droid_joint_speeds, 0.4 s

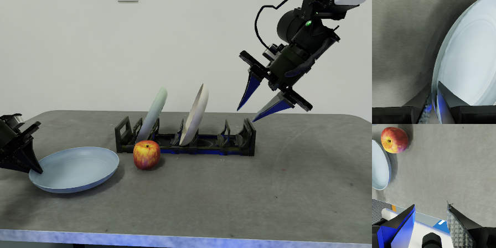R joints 16 85 77 -66 -34 25, 277 -129 183, 5 60 -80, -8 -80 -60, 34. L joints 29 103 61 -57 35 20, 274 342 30, 13 -57 -81, 17 -79 59, 6. Camera -224 -51 326, 94 8 -32, 9 -100 0

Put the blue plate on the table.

[0.01, 0.00, 0.01, 0.00, -0.02, -0.01, 0.61, 0.00, 0.01, -0.02, 0.04, 0.00, 0.00, 1.00]
